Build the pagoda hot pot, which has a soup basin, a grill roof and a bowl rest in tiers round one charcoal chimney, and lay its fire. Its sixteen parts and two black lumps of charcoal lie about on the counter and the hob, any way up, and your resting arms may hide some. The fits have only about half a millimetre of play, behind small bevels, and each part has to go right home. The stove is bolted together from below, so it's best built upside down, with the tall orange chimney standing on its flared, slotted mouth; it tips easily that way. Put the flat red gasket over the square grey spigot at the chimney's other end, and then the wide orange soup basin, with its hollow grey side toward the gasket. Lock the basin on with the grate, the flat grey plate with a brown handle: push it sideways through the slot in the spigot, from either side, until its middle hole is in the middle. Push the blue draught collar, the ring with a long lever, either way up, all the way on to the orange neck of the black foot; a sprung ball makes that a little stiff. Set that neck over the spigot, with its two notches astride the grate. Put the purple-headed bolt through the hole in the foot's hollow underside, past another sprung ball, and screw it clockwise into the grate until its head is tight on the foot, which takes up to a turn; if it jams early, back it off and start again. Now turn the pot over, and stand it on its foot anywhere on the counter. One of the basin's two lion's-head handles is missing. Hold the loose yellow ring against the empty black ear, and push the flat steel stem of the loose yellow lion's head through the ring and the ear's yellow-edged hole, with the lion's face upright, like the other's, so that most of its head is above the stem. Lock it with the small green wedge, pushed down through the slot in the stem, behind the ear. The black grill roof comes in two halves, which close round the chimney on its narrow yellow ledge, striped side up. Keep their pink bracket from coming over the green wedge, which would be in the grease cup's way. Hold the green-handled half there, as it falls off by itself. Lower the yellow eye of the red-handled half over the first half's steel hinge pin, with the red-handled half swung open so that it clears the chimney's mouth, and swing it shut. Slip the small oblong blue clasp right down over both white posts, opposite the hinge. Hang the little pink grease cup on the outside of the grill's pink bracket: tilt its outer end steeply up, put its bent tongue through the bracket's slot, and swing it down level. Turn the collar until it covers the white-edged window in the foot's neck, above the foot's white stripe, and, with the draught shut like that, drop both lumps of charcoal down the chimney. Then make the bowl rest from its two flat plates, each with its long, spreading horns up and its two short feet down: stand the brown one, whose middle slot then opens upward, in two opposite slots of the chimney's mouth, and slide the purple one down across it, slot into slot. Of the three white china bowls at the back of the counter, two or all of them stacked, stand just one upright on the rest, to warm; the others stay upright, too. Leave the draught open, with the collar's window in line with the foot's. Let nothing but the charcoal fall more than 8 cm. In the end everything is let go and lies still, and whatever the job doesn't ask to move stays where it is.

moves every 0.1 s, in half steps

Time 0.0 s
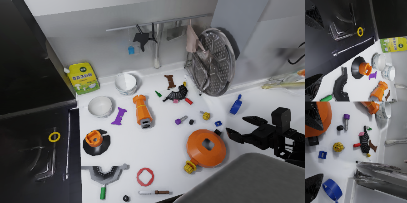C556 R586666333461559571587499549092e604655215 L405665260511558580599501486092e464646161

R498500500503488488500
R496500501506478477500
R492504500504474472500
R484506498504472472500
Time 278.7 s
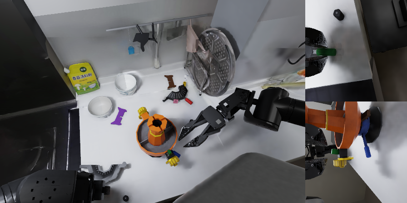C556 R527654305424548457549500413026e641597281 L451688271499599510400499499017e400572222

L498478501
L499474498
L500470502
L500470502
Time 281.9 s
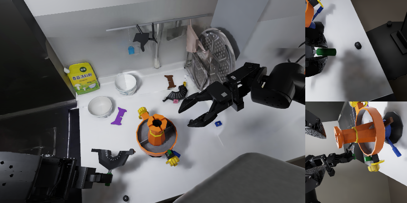C556 R526629317416537460534478409060e640591283 L462667279538591513408536518017e398573212

R498478510 L514480511502504492490
R497474514496502499500 L515476516502504490490
R497472514496502499500 L515476516502504490490
R496472516496502501500 L513478513504504491490
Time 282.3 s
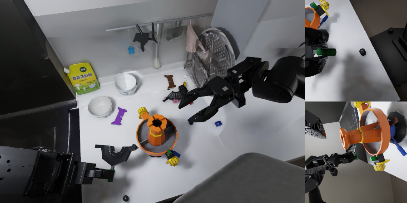C556 R525624319416536460533475409060e639590284 L465662281545588513412542521017e399571213

R496474516496502501500 L515478514504504491490
R497474514496504501500 L515478514502504490490
R498482508 L508486510501502494490
R498484510498502500500 L508488508501502494490
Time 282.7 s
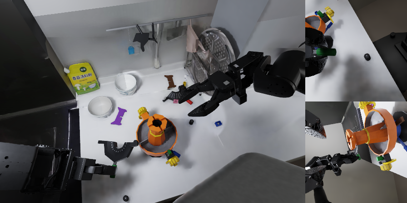C556 R525619321415534461531473409060e638589285 L468659284550585514415547524017e399570214

R495480513496502499500 L514482510502504492490
R495474513496502501500 L515478514502504492490
R495474513496502501500 L515478516502504490490
R495474513496502499500 L515478514502504490490
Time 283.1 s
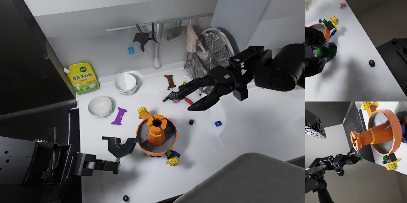C556 R524615324414533461530470409060e637588287 L471654286556581513419552526017e399569216

R495474511496502499500 L515478514504504493490
R495474511496504501500 L517478514504504491490
R495480511 L514482511502502492490
R493480511496502499500 L512484511502502492490
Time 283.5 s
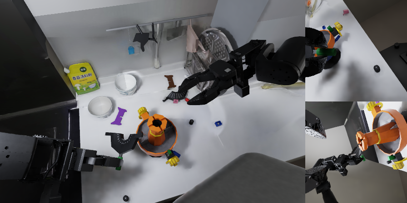C556 R523610326413532462528468410060e636586288 L474651288561578513423556529017e400568217

R493478511494502501500 L515480514502504490490
R491474510494502501500 L515478516504502491490
R491476510494504501500 L517478516504502491490
R491474512494504501500 L517478514502504490490
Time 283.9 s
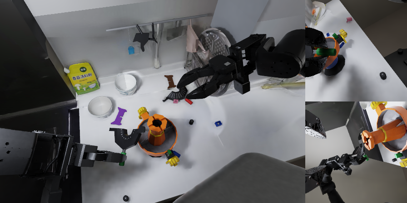C556 R522605328412529462527463411060e634585290 L477646291567573514427561532017e400568218

R493476513494504499500 L515478516504504493490
R491474512496504501500 L517478516504502491490
R491478510496502501500 L516480512502502492490
R486488505494502501500 L514482511502502492490
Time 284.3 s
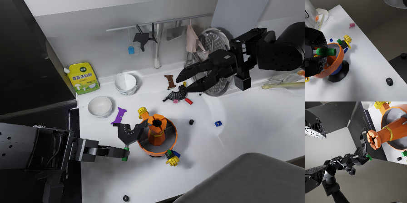C556 R520600330411527462525460412060e632584292 L480642294571569514432564534017e401566220

R481490502492504500500 L517478514504504491490
R479492501492504500500 L517480516504504491490
R480490499492504500500 L517478516504504491490
R478492499492504500500 L515480516504502491490
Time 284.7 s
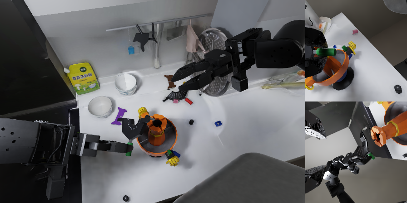C556 R516598329410525463523455414060e630583293 L484638297576563514437568538017e401566223

R480492499492504500500 L517478516502502490490
R480494499492504500500 L517478514502504490490
R484494500494504501500 L514482511504502493490
R492498500 L514484511504502493490
